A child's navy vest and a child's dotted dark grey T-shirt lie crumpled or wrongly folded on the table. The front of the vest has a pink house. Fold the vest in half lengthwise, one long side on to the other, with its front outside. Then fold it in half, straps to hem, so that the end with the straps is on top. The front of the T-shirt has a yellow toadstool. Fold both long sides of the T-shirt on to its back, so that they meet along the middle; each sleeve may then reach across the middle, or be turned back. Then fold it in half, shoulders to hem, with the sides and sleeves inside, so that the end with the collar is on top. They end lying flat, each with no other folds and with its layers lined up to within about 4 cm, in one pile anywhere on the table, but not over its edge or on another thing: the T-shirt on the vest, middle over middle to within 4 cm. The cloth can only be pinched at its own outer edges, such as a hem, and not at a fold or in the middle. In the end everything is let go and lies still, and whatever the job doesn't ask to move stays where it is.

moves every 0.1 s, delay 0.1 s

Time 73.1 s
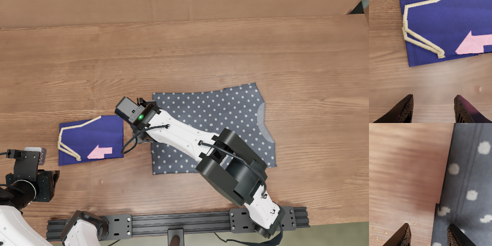C572 R473705304486598514598512515033 L411674270505587548600499491039

R507475498499502501500 L552514550489526506500
R512459499499505502500 L551517549487522507500
R523453512496517505500 L547516549487520510500
R532457524494527508500 L544509555491520513500
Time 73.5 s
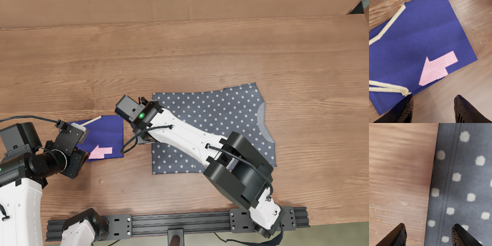C572 R476697302488599512599511513039 L431680286519592534589498455039

R548474537490539510500 L543502562496522515500
R557489541486546511500 L545502565498524516500
R560498540483549512500 L547504566499526516500
R561502539482550513500 L549504567501529516500
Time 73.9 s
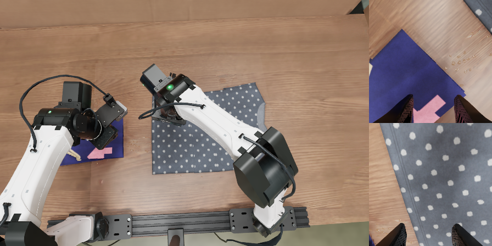C572 R492687316484598511594519472039 L449684303517597517572499430039

R558502539483550515500 L550504566502531516500
R556503540484551515500 L551505565502533516500
R552511536483549515500 L549510562503533516500
R548521533482546515500 L546514560505533515500
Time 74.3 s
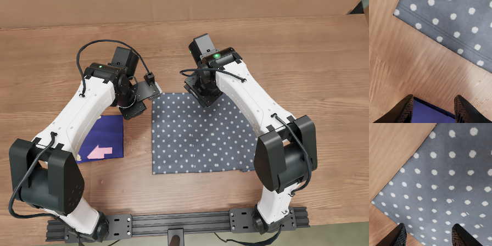C572 R514684332476596511562524425039 L467688324510599509546503411039

R541536527481542515500 L539521552505532514500
R536542524482540515500 L535527547505530513500
R519534514486527511500 L520519531505521511500
R506523503490515507500 L509509517504513508500
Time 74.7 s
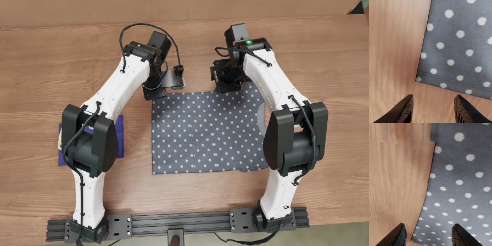C572 R530691343469594511521518404039 L481696339502600508517507402039

R498514500494507505500 L502498511504508505500
R496512499495503504500 L502495511505505503500
R497512499496501503500 L501498509504504503500
R497513499496501503500 L500500507503503504500
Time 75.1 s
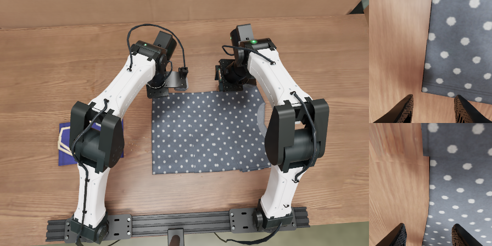C572 R531692344467594510511515402039 L482697340500600508510508401039

R499513498496501502500 L501500506503502503500
R500510498497500501500 L502501504502502502500
R500505499 L502502501
R500502499 L501501501
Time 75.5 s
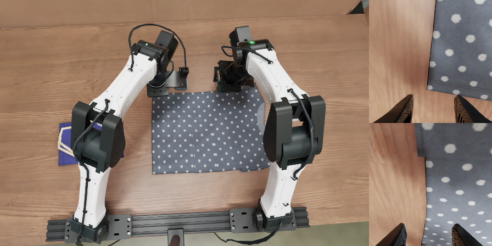C572 R530695344465593507511512401039 L482697342497599510507511401039

hold
hold
hold
R495516502500500500489 L501514504500499499488
R490530504500500500489 L501527508500499499488
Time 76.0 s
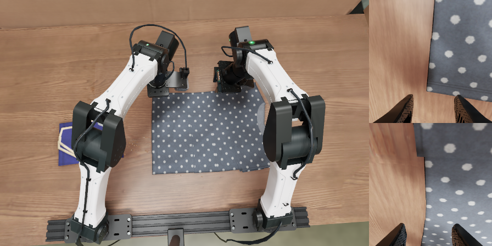C572 R530695344464593508511513401036 L482697342497599511507511401037

R492535499498500499494 L499532504499499500494
R494534489494500499500 L496531498497499501500
R497523489495500499500 L494522494496499501500
R499515492497501499500 L494517493496499501500
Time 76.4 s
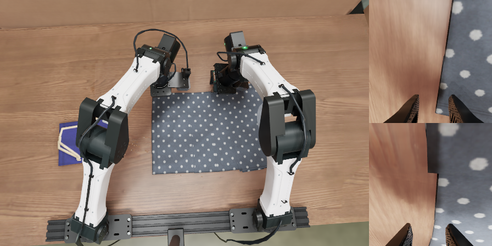C572 R528704347464593509511514402029 L484704345498599514507514401029

R499510492 L494514492497500501500
R500508491497501499500 L494512492497500501500
R500508491497500499500 L493510492496500501500
R500507492497500499500 L494508493497499501500
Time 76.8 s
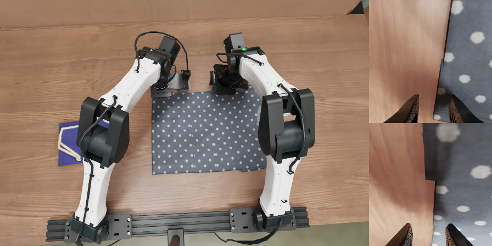C572 R528705346464593509510514402029 L484706345498599513507513401029

R499505494 L495508493497499501500
R499503496 L495508493497499501500
R500503497 L496506494
R501501499 L496505495
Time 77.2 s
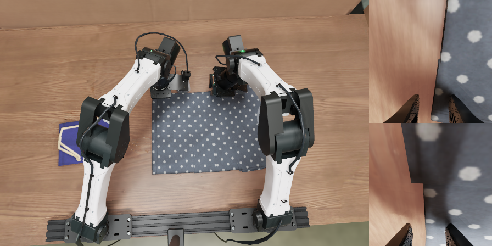C572 R527706345464593507511512401029 L483706345498599512506513401029

L497505495
L497504495
L497504495
L497504495
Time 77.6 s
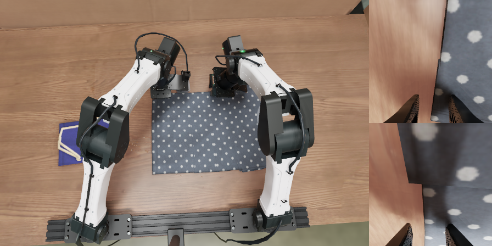C572 R527706345464593507511512401029 L483706345498599513506513401029

L497504495
L497504495
L497504495
L497504496
L497504496
L497504496
L498504497
L498504497
L498504497
L498504497
L498504497
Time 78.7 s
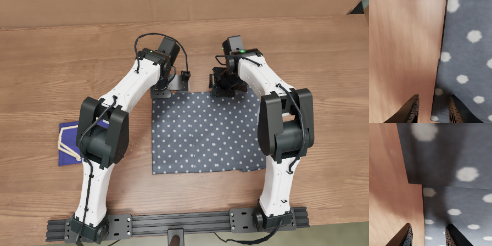C572 R527706345464593507511512401029 L483706345498599513507513401029

L498504497
L498504497
L498504497
L498504497
L498504497
R500500500500500500471 L498504497498500501471
R500500500500500500471 L498504497498500501472
R500500500500500500489 L499504500499500500489
R500499501501500500489 L500503501500500500489
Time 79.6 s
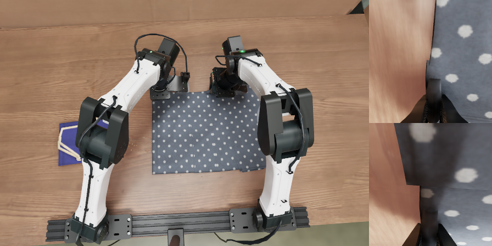C572 R527707344464593507511511401012 L483707343497599511506512401012

R500499501501500500489 L500503501499500500489
L500503500
L500503501
L500502502
L500502502
L500502502
L500502502
L500502502
L500502502
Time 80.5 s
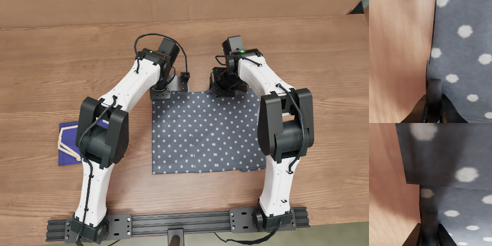C572 R527707345464593507511512401012 L483707343498599511506511401012

L500502502
L500502502
L500502501
L500502501
L500502501
R500491496506500500490 L500493498506500500490
R501483493511500501490 L500485494512500501490
R502476488515500501490 L500476489516500502490
R501468489518500501490 L498468486518499503490
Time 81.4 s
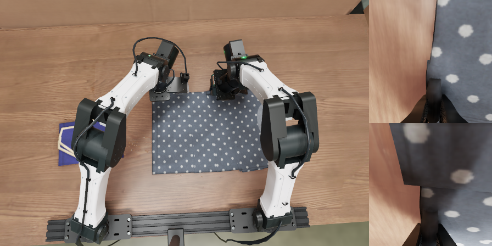C572 R528706343463592514510519402012 L482706343498598518507518402012

R500461488521500501490 L500458482521499503490
R500459485523500501490 L502447482526499502490
R500458479524501501490 L505436482531499500490
R501458476524501501490 L505429482534498500490
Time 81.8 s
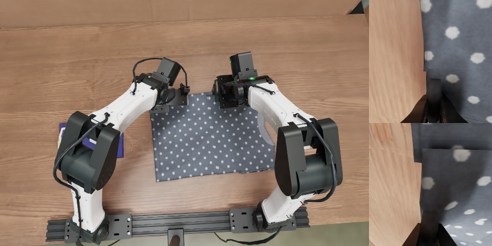C572 R528696338461585536510543410012 L482703335495594534504534406012

R502462472521501501490 L503432478531497500490
R502466471519501501490 L501439474528497500490
R502473470516501501490 L500447472525496499490
R502477469515501501490 L500451471523496498490
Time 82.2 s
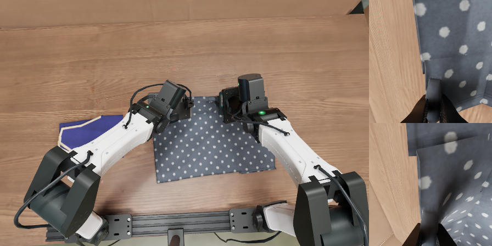C572 R529685328459572555509564423012 L484691326494582557500557418012

R502485470513501501490 L501460473521496497490
R502491472512501501490 L501467474520496497490
R502501475509501500490 L501477476518496496490
R501508477506501500490 L501483478516496496490
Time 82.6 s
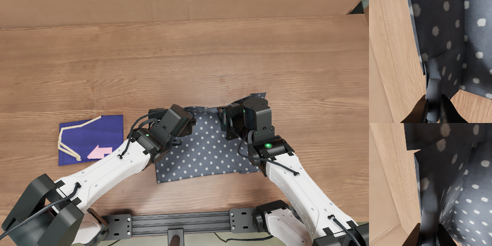C572 R530681316457563565508575434012 L485687315493573568498568427012

R501515482 L500490483512495495490
R501518487500501500490 L500495488509495494490
R501522492495501499490 L501499493506496494490
R500524495492501499490 L502505496504496494490
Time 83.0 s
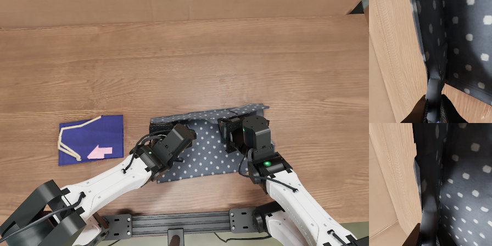C572 R531687310458561567508576435012 L484692309491569572498572431012

R499528499488501499490 L503512498503497495490
R499531500486501499490 L503518499501498495490
R498518502490500500490 L504507499502499496490
R497502506497500501490 L505496500503499495490
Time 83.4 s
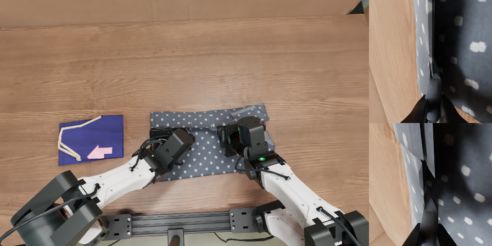C572 R531698307460571558509566425012 L484700307490570570499571429012

R496496506 L506487503504499494490
R497496505 L506486503504499494490
R497496505 L507486502504499494490
R497496506 L507486502504499494490
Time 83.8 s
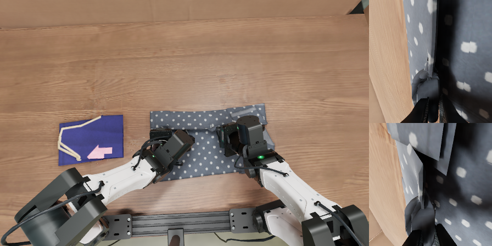C572 R531699307460572557510565425012 L483702307490571570499570429012

R498496505 L506486502504499495490
R498497504 L506487502504500496490
R498497502 L504489502503500497490
R499498502 L502493502
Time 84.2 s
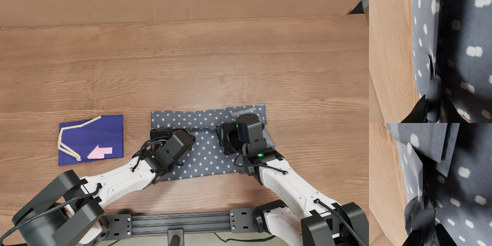C572 R531699308460572556509564424012 L485700308492569572503572431012

R500498501 L500496501
R499498501 L500498501
hold
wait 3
R500499501500500500521 L500499501501500500521
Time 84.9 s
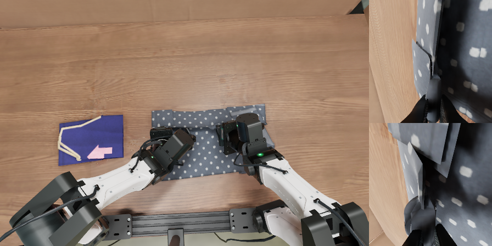C572 R531698309460572557509565424012 L485699308493569572503572431012

R500499501500500500521 L500499501501500500521
R500499500500500500516 L500499500501500500516
hold
hold
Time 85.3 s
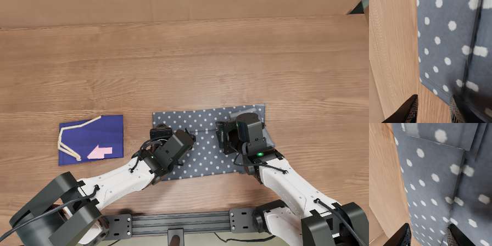C572 R531698309460572557509564424031 L485698308492568572503573432031

hold
R502497498500500500508 L500498497500500500508
R503494496500500500508 L500496493499500500508
R508481484498500500500 L500485478496501500500
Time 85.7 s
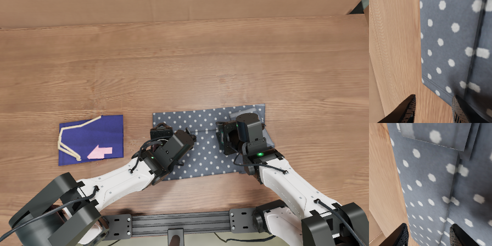C572 R531699308460573555509563423037 L485697308493568573503573432037

R514469475496500500500 L499475464492501499500
R513465467486499500500 L503471454481502491500
R508468464476497499500 L509473452470502484500
R503483460464497498500 L515486448457501475500
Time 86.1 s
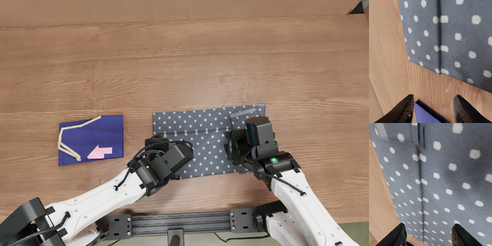C572 R536692295464584541509547412039 L481691294491578562497562421038

R500495458457497498500 L519499442448501470500
R500512459453498498500 L518515439443500466500
R500525461451500499500 L521523438441500462500
R499519477469500500500 L520516452457502470500
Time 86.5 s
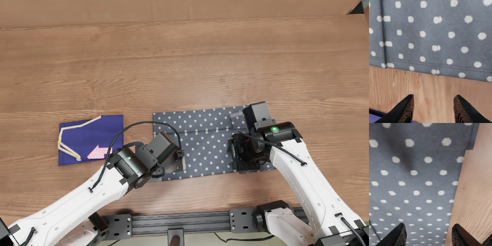C572 R538691279469595490510493401039 L481692279512597520512519402038

R497509491487499502500 L515511463472504481500
R497499499498499502500 L513504476484505489500
L507504485489503494500
R500500498 L503505488491502497500
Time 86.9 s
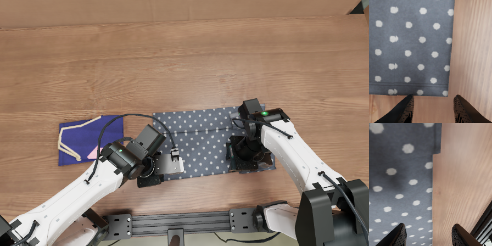C572 R538695276469591473509474404039 L485694271531595497512493401038

R500501498 L501505490493502498500
R500501498 L500504492494501499500
L499503495496501500500
L499502497
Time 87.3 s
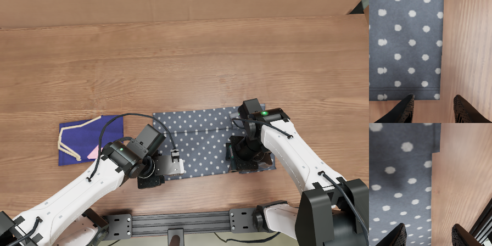C572 R538695275469591472510474404039 L486695269533594491511487401038

hold
hold
hold
hold
R497515495500500500489 L505514499501499500489
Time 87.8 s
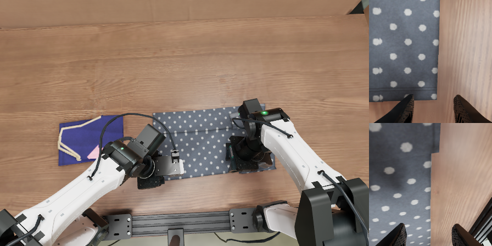C572 R538695275469591472511474404039 L486695268533594489510485402038

R494529490500500500489 L510529497501499500489
R495532486498500500494 L508531496500499501494
R496526484496501499500 L504526495498499502500
R498516490497502499500 L503514499
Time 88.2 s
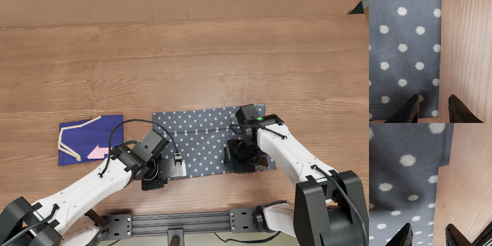C572 R537702274468591473512475404029 L488703268534593489510485402029

R498511492497502499500 L503509500
R499507493 L502504500
R499506494 L502502500
R499505494 L503501501
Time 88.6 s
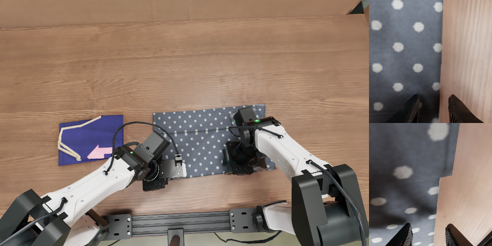C572 R537704274468591472511474404029 L488706267534593489510484402029

R499504494 L503501501
R499504493 L503501501
R499504494 L503501501
R499503495
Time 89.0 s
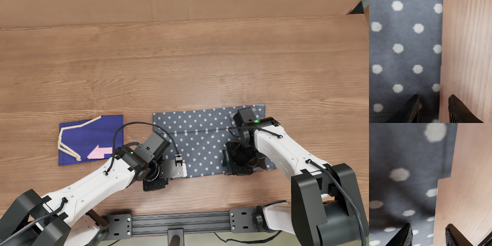C572 R537705273468590472511474404029 L488706267534593489510485402029

R500501498
hold
hold
hold
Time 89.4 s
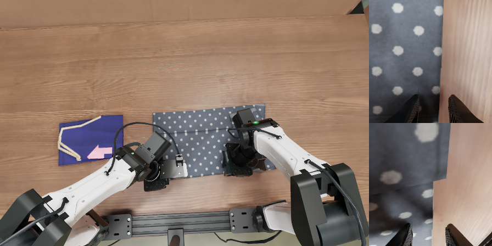C572 R536705272468590471510473404029 L489706267534593489511485402029

R500500499500500500471 L499500501501500501472
R500500499500500500471 L500500501501500501472
R500500500501499500489 L500500500501500500489
R500500501501499500489 L500499500500500500489
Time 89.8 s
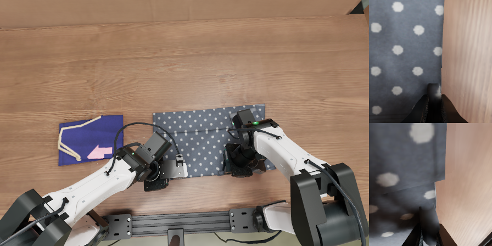C572 R536706272469590471510472404012 L489706267533594490511486402012

R500499501501500500489 L500499500500500500489
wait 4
R500492505495500500490 L500491504491500499490
R500485508489500499490 L500483507482500498490
R498479515486499499490 L505475515477500495490
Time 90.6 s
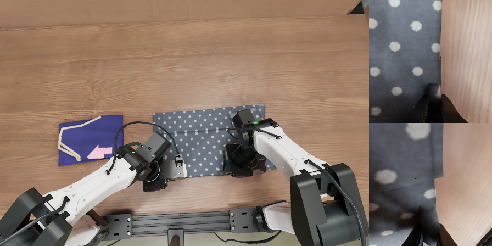C572 R537704271469589467509469405012 L487706266530594484513479403012

R497478520487499500490 L511470519477501490490
R497474523493499501490 L513465522480502488490
R497471526497500502490 L513462524482502487490
R497466529504500503490 L512460530487502488490
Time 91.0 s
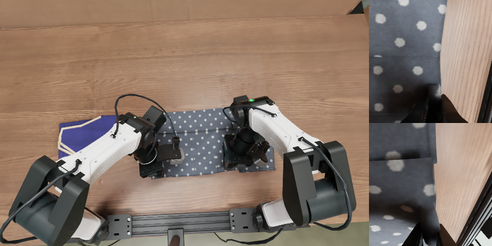C572 R536696275472584454509455411012 L485697270530585458516452414012

R497465532508500503490 L511460533491502488490
R498466534512499503490 L509464537500502490490
R498467537516499503490 L507467539507502491490
R499471538518499503490 L504472539513502494490
